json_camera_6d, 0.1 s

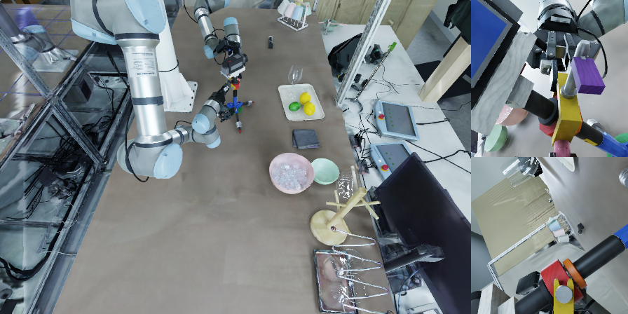R -37 -366 1217, 38 -75 55, -54 30 79, 18. L 17 -417 1271, 14 98 -13, -64 19 74, 16. Camera 1009, 0 -58 -82
{"right": {"position": [-0.037, -0.366, 1.217], "rotation": [0.755, 0.590, 0.288, -0.538, 0.305, 0.786], "gripper": 0.018}, "left": {"position": [0.017, -0.417, 1.271], "rotation": [-0.754, 0.026, -0.657, -0.641, 0.191, 0.743], "gripper": 0.016}}

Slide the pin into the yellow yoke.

{"right": {"position": [-0.037, -0.366, 1.217], "rotation": [0.755, 0.588, 0.289, -0.538, 0.304, 0.786], "gripper": 0.000}, "left": {"position": [0.017, -0.417, 1.272], "rotation": [-0.755, 0.022, -0.656, -0.641, 0.191, 0.744], "gripper": 0.003}}
